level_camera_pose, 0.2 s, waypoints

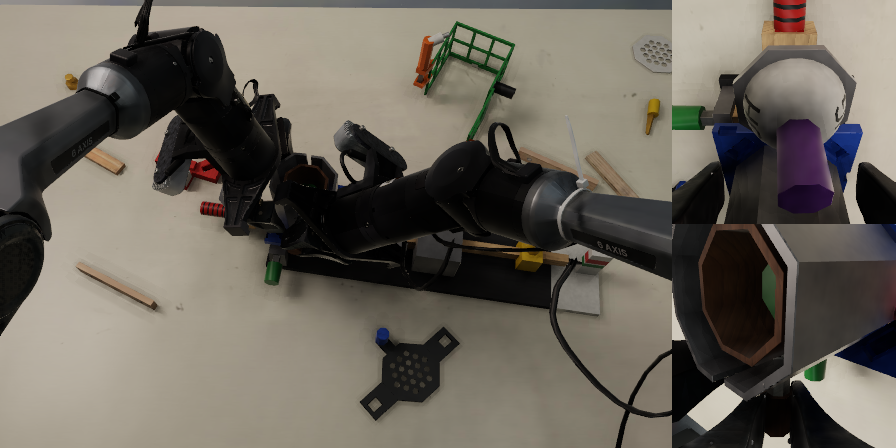R -34 596 276, -69 72 11, 71 70 -11, 15. L -59 612 341, 33 94 -4, 15 -1 99, 73. Camera 705, 1 90 44, 100 -1 0
R492649319431572511571570489015 L485653335533594496515499599073

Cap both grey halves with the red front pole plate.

R492649319431572510571570489000 L478642336549587500522488597086
